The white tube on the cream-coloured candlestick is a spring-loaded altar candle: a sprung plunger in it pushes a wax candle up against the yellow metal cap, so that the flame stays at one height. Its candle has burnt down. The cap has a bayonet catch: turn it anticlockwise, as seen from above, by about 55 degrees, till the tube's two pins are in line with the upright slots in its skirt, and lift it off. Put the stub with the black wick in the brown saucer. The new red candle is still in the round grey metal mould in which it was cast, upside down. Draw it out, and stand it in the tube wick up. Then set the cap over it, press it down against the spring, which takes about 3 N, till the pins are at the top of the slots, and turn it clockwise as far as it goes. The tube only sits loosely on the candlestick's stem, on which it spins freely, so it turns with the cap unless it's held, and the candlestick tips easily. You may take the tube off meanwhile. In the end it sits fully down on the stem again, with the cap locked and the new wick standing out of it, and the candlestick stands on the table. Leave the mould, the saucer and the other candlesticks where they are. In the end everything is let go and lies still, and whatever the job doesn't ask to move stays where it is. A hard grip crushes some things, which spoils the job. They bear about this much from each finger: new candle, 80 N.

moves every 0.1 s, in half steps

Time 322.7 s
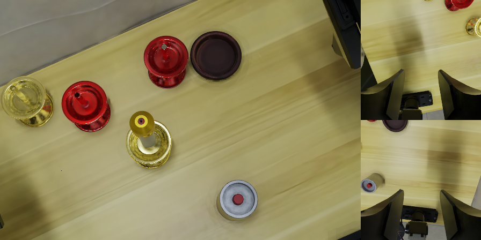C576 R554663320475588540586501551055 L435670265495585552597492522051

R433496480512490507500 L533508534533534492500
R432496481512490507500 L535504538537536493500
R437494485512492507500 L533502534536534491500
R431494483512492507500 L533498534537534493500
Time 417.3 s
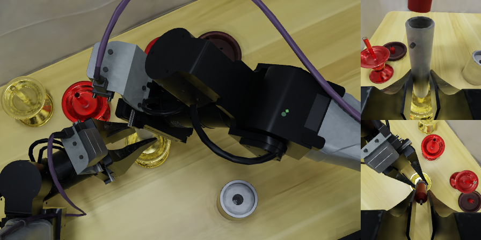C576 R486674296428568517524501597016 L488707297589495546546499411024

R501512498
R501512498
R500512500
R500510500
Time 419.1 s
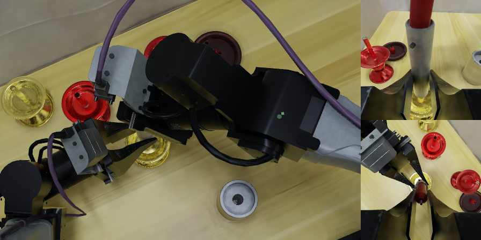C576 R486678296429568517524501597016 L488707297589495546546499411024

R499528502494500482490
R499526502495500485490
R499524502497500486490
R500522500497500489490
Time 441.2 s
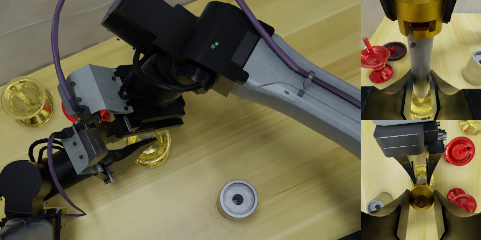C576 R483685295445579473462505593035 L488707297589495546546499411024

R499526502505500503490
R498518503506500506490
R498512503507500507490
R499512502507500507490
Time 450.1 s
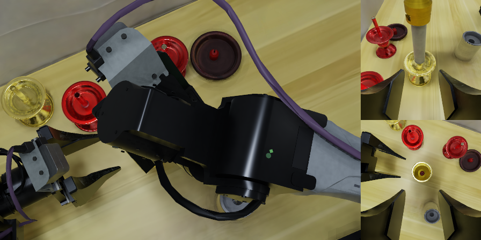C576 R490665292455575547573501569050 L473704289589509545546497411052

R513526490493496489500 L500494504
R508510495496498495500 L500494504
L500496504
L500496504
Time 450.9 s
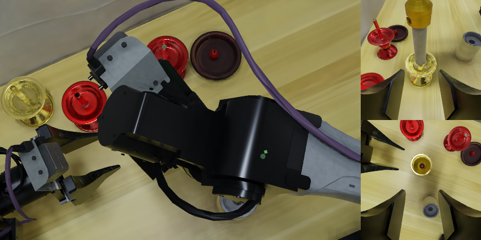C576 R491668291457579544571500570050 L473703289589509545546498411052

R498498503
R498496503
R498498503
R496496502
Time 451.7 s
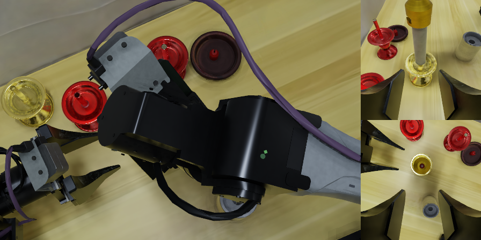C576 R491668291457579544571500570050 L473703289589509545546498411052

R498496503
R497498501
R497498501
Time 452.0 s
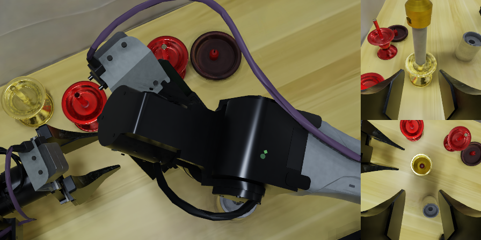C576 R491668291457579544571500570050 L473703289589509545546498411052

R497498501
R498498503
R499498502
done
